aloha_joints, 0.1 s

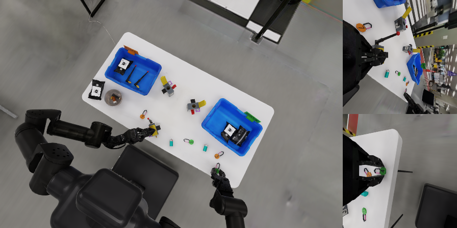R joints 30 -76 2 -113 102 -40 16, 300 -405 16, 33 8 -94, -23 97 0, 31. L joints -18 66 -77 -130 45 7 31, 302 62 92, 65 -54 -54, -64 -77 0, 0. Camera 292 -82 1152, 15 9 -98, 52 -85 0
[-0.323, 1.149, -1.339, -2.275, 0.780, 0.120, 0.538, 0.00, 0.517, -1.329, 0.037, -1.977, 1.774, -0.699, 0.277, 0.30]

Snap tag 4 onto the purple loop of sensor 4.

[-0.321, 1.151, -1.341, -2.271, 0.784, 0.124, 0.535, 0.00, 0.541, -1.335, 0.022, -1.980, 1.773, -0.690, 0.275, 0.00]
